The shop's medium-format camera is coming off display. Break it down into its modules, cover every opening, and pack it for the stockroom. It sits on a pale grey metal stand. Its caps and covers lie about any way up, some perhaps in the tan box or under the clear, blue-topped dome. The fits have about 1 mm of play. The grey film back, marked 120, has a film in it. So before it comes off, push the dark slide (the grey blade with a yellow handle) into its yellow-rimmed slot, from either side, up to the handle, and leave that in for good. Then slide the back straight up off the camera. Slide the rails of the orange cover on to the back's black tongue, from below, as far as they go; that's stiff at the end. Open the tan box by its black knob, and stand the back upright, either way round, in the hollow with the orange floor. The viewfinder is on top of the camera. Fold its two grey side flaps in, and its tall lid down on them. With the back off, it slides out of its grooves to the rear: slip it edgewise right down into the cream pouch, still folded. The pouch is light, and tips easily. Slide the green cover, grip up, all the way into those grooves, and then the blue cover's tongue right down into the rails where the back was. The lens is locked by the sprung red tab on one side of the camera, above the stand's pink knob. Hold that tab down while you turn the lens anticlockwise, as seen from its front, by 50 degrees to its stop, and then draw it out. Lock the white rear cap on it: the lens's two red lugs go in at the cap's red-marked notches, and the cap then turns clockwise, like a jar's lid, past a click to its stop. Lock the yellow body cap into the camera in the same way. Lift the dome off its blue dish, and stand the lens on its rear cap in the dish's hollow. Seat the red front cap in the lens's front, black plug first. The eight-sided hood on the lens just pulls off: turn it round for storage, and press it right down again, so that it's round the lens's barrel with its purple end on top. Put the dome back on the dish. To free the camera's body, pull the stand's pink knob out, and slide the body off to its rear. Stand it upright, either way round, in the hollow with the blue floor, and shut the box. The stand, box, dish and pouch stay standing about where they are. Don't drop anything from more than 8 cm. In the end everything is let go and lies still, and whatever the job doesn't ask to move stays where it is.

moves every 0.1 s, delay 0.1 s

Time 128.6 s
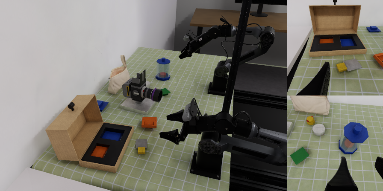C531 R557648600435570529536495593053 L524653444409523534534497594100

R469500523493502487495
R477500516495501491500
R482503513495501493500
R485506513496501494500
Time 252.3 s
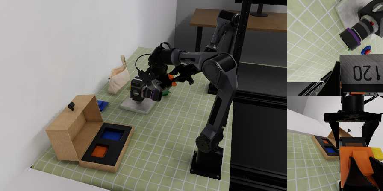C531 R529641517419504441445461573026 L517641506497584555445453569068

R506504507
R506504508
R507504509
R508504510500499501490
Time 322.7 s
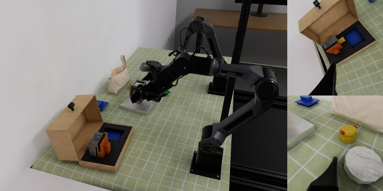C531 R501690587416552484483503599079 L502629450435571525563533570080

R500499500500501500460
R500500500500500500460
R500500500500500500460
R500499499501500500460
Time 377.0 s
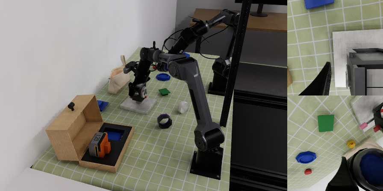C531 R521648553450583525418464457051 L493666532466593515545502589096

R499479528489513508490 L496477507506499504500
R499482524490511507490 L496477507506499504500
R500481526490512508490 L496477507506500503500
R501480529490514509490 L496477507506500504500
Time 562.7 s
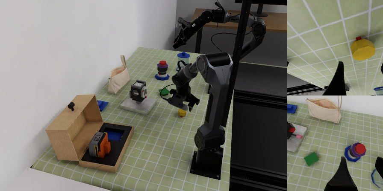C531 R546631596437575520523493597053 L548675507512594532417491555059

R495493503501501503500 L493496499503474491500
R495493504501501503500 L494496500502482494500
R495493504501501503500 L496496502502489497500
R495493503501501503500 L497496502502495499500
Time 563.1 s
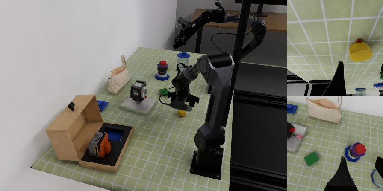C531 R546631596437575520523493597053 L547676505511593536406498535059

R495493503501501503500 L498496502502497499500
R495493503501501503500 L499496502
R495493503501501503500 L499497502
R495493504501501503500 L499497501
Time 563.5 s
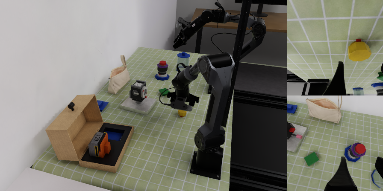C531 R546631596437575520523493597053 L546675505511593536406498533059

R495493504501501503500 L499497501
R495493503501501503500 L498497501
R495493503501501503500 L498496502
R495493503501501503500 L498496502
R495493503501501503500 L499496502
R495493504501501503500 L499496502
R495493504501501503500 L499496502
R495493503501501503500 L499496502
R495493503501501503500 L499496502
R495493503501501503500 L499497502
R495493503501501503500 L499498501
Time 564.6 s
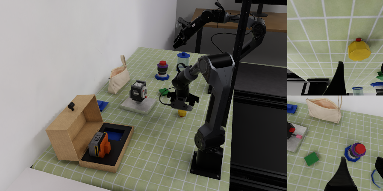C531 R546631596437575520523493597053 L546675505511592537405498533059

R495493503501501503500
R495493504501501503500
R495493504501501503500
R495493503501501503500
R495493503501501503500
R495493503501501503500
R495493504501501503500
R495493504501501503500 L500508505
R495493503501501503500 L500515508
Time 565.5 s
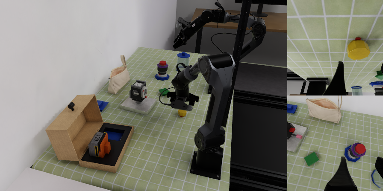C531 R546631596437575520523493597053 L546675506511592538405498531059

R495493503501501503500 L500519509499499501500
R495493503501501503500 L501516507
R495493503501501503500 L502514505
R495493504501501503500 L503513504
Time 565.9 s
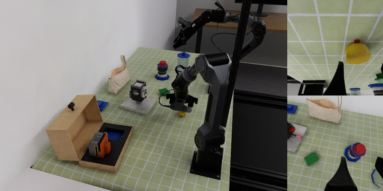C531 R546631596437575520523493597053 L545679508509592538405497530059

R495493504501501503500 L503513504
R495493503501501503500 L503513504
R495493503501501503500 L503510502
R495493503501501503500 L503510502
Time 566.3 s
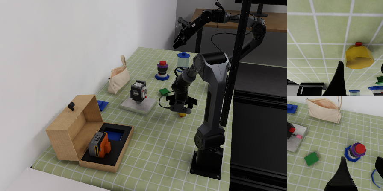C531 R546631596437575520523493597053 L545682509509592538404498529059

R495493503501501503500 L503510502
R495493503501501503500 L504511502
R495494503501501503500 L503508501
R496495504501501503500 L503506500
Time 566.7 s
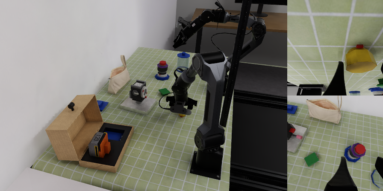C531 R546631596437575520523493597053 L545684510509592538404498529059

R496495504501501503500 L503505499
R496495503 L503505499
R496495503 L503504499
R496496503 L503505499
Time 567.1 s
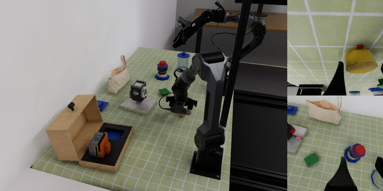C531 R545631596437575520523493597053 L545684510509592538404497529059

R496496503 L503505499
R496496503 L503504499
R497496503 L503504499
R497496503 L503504499
R497497502 L503504499
R498497502 L503504499
R498497502 L503504499
R498497502 L503504499
R498497502 L502504499
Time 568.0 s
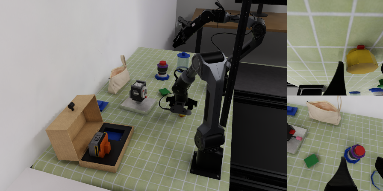C531 R545630596436574520523493597053 L546684510509592538404498529059

R498497502 L501502499
R498498502
R498498502
R499499501
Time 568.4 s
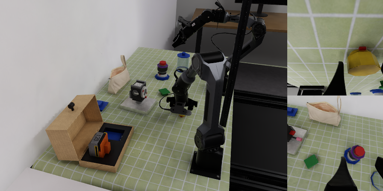C531 R545630596435573520523493597053 L546685510510592537405498530059

hold
hold
L500501499500500500460
L500501499500500500460
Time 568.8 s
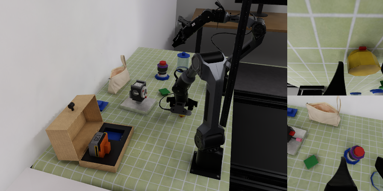C531 R545629597435573521523493597053 L546685510510592537405498530059

L500501500500500500460
L500500500500500500461
L500500500500500500461
L500501500500500500461
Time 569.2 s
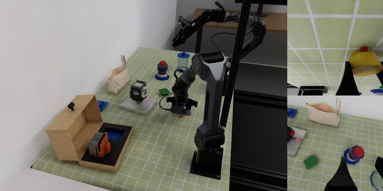C531 R545629597435573521524493597053 L546685510510592537405498530039

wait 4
L500489500
L500478500
L494475505503502505490
L489476511506505510490
L483486515509507515490
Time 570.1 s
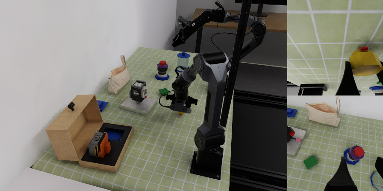C531 R545629597435573521524493597053 L545681510507592538405495531039

L479492519510508519490
L476495520511509522490
L475498518509509523490
L475500516508510523490
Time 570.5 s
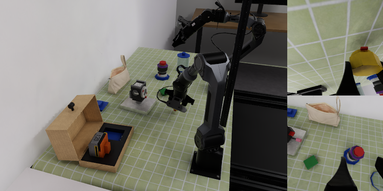C531 R545629597435573521524493597053 L540678516494588547411474537039

L476500514507509524490
L476499513506509524490
L477497512505508524490
L477495511504508524490
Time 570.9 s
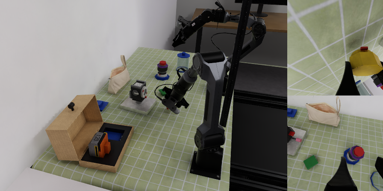C531 R545629597435573521524493597053 L534679520479582553423453543039

L477494510504509525490
L478493509503508526490
L479492509503507525490
L480490508501508526490
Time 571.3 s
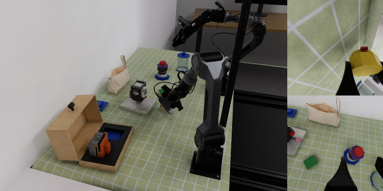C531 R545629597435573521524493597053 L527678523463571559444432547039

L479489507501507526490
L480488505500506526490
L481487504500505526490
L482486503500505526490
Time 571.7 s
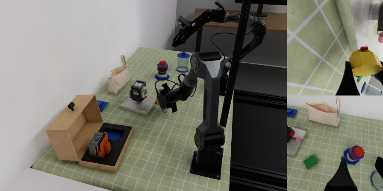C531 R545629597435573521524493597053 L522676525450559563469420551039

L483485503499504525490
L484484502499504525490
L485483502498504526490
L486483500498503526490
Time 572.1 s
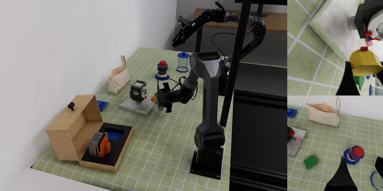C531 R545629597435573521524493597053 L518672525439546565494416554039

L487482500497503526490
L488481499497502526490
L489480498496501526490
L493485499498501518490
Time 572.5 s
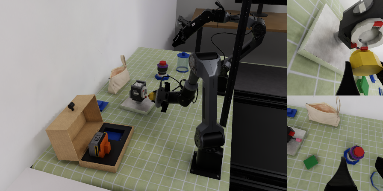C531 R545629597435573521524493597053 L515669525432533566516419557039

L496489499499500510490
L498493500501500504490
L499495501
L499495501
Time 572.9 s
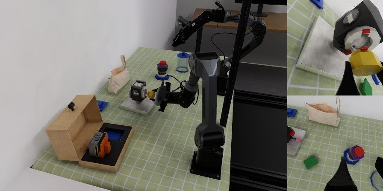C531 R545629597435573521524493597053 L514667525429525566528424559039

L499495501
L499495501
L499495501
L499496501
L499497501
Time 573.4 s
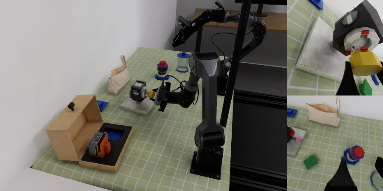C531 R545629597435573521524493597053 L514667525428524566529424559039

L499497500
L499498500
L499498500
L499498500
L499498500
L499498500
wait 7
L498498501
L495497502500501501490
L493497502
L492498504
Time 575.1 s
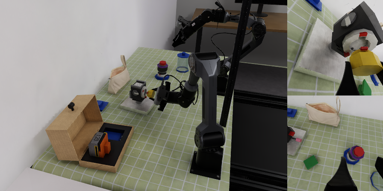C531 R545629597435573521524493597053 L514666525429523566530424558039

L492498505
L493499505
L496502504
L498503503
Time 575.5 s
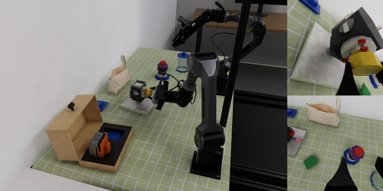C531 R545629597435573521524493597053 L511664526428521567531424557039

L499503502
L499504502
L499504502
L500504502
L500504502
L500504502
L500504501
L500504501
L500504501
L499503501
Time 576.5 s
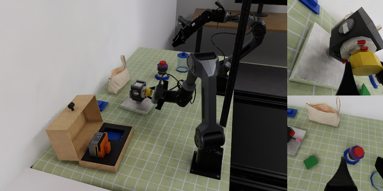C531 R545629597435573521524493597053 L511664526429521567531424557039

L499503501
L499503501
L500503501
L500503501
L500503501
L500503501
L500503501
L500502500
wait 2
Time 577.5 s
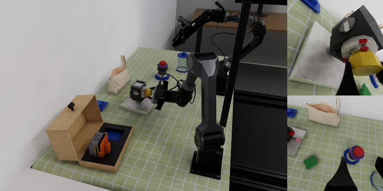C531 R545629597435573521524493597053 L511665526429522567530424558039

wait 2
L498501500499501500490
L497501501
L496501501
L496500502
L495500503
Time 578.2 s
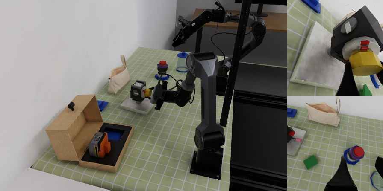C531 R545629597435573521524493597053 L510665526429523567530424558039

L495500503
L494500503
L494500502
L494500502
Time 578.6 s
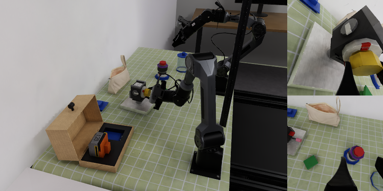C531 R545629597435573521524493597053 L509665527430523567530424558039

L494500502
L495500501
L497500500
L497499500
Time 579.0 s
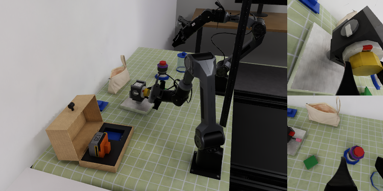C531 R545629597435573521524493597053 L508666528430524567531425558039

L496499500
L496499500
L496499500
L500500500500500500490
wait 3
L500500500494500503490
L499500500488500506490
L500500501482500508490
L499501500480499509490
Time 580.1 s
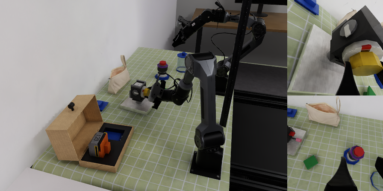C531 R545629597435573521524493597053 L508666528430526566534430563039

L499501500479499509490
L499500500480500510490
L499500499480500510490
L499500499480500509490
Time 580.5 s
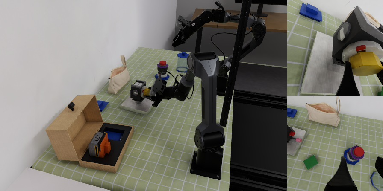C531 R545629597435573521524493597053 L508666529426532560540449576039

L499500499479499509490
L499500499479499509490
L499500499480499510490
L500500499480500510490
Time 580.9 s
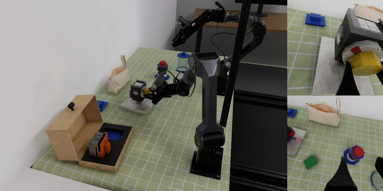C531 R545629597435573521524493597053 L508667529423536553544469585039

L500500500483500509490
L500499500485500508490
L500499500488500507490
L500499500489500506490
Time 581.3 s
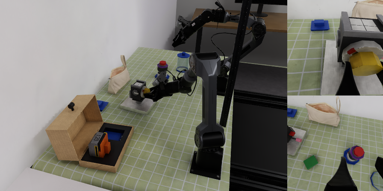C531 R545629597435573521524493597053 L508668529420539545546492589039

L500499500490500506490
L500499500490500506490
L500499501491500506490
L500499501491500505490
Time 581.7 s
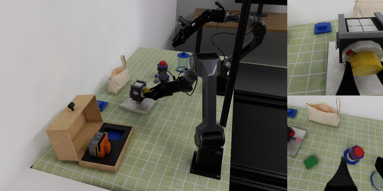C531 R545629597435573521524493597053 L508668529417539541546504589039

L500499501491500505490
L500499501490500505490
L500500500500500500490
L500500500500500500490
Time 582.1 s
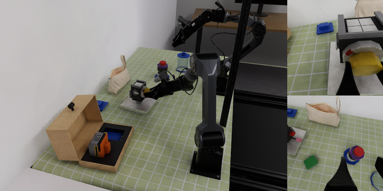C531 R545629597435573521524493597053 L508668529416540537543507590039

hold
hold
hold
R502506513499505498500 L500500500499501501514
R505512526498510496500 L500500500499501501512
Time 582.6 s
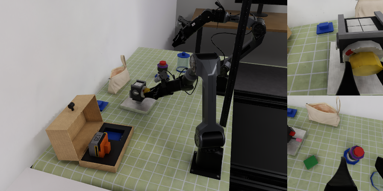C531 R545629597435573521524493597053 L508668529416539537543507590039

R508517536497514496500 L510496496499501500510
R510521539497515495500 L520492491
R509518529497512496500 L521491490
R512520528496512496494 L517480489503502500500
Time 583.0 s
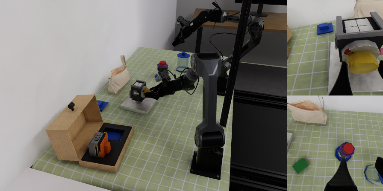C531 R547632607441575529537494593053 L510668529416539538544508589050

R515522530496513495494 L510469488506504499500
R512519523496510496500 L506474490506503499500
R511517519497508497500 L498472497506507499500
R512515517497507497500 L491471502506511500500
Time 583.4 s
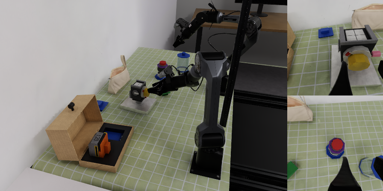C531 R552638616449579534550495587048 L513658526417537542547503588050

R513516519496508497500 L485465504508514500500
R510514513497506497500 L490473504506511500500
R510514512497506498500 L491473501504512501500
R511514513497506498500 L491470498503513502500
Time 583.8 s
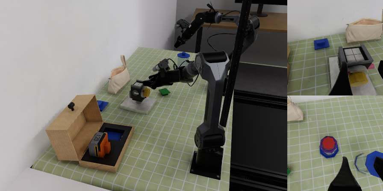C531 R555641622454581536556496582048 L508648526423533554557497582050

R514516515496508498500 L488463496504515503500
R510513510497505498500 L493473496502512502500
R511513509497505498500 L495475491500512503500
R512513510497506498500 L495473486497513505500
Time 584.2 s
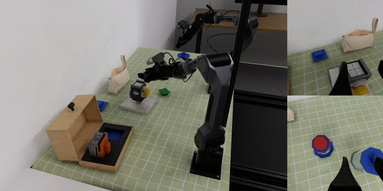C531 R559644626458582538562497578048 L504637525429528565567496574050

R514514512496507498500 L493469482496515506500
R514515512496507498500 L494471475493514507500
R514515512496507498500 L496475470490513508500
R513514509496506498500 L498480471490511507500
